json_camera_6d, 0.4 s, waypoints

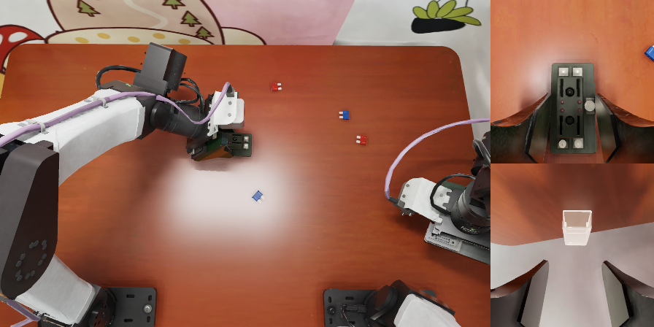R 411 128 597, 33 38 86, 42 -88 22, 60. L -31 -44 682, 82 20 54, -3 95 -31, 48. Camera 675, 0 -24 -97
{"right": {"position": [0.411, 0.128, 0.597], "rotation": [-0.843, -0.290, 0.453, 0.423, -0.878, 0.225], "gripper": 0.060}, "left": {"position": [-0.031, -0.044, 0.682], "rotation": [0.574, -0.241, -0.783, -0.029, 0.949, -0.314], "gripper": 0.048}}

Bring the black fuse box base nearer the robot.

{"right": {"position": [0.411, 0.127, 0.597], "rotation": [-0.843, -0.295, 0.450, 0.425, -0.877, 0.223], "gripper": 0.059}, "left": {"position": [-0.021, -0.057, 0.688], "rotation": [0.508, -0.204, -0.837, -0.042, 0.964, -0.261], "gripper": 0.038}}
